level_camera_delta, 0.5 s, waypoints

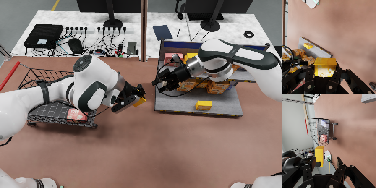R 80 662 462, -83 51 -21, 52 85 -2, 68. L -12 670 391, 47 87 13, -84 49 -25, 58. Camera 1011, 0 84 54, 100 0 0

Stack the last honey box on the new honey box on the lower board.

R492497503497500501501 L527519511501502499460
